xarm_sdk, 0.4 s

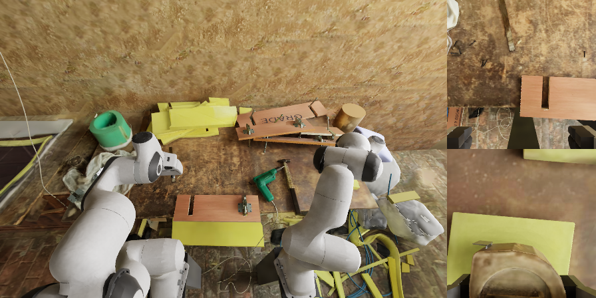R 475 -780 75, -2 2 -100, -3 -100 -2, 58. L 332 308 328, 2 1 -100, 0 -100 -1, 78. Camera -117 35 1091, 62 -2 -79, -4 -100 -1
right.set_servo_cartesian([475.0, -780.5, 75.2, -179.0, 1.0, -1.9])
right.set_gripper_position(637)
left.set_servo_cartesian([332.1, 307.5, 328.2, -179.3, -0.9, 0.0])
left.set_gripper_position(849)

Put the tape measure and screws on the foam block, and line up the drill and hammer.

right.set_servo_cartesian([481.9, -787.6, 53.1, -179.9, 0.1, -1.7])
right.set_gripper_position(582)
left.set_gripper_position(850)
